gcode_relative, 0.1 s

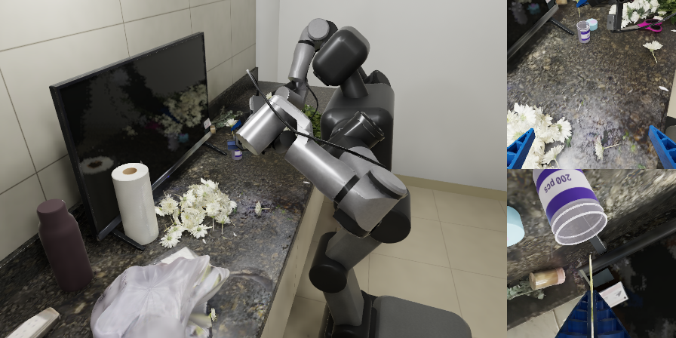R 485 -152 122, 83 -1 -56, 26 89 38, 1. L 248 241 261, 37 -73 -57, -89 -46 0, 101. Camera -63 1102 720, 30 -81 -50, -94 -34 0

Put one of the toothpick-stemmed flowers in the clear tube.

T1 G91 G1 X-2.3 Y2.5 Z-5.6 A0.2 B0.1 C-0.2 S0.5
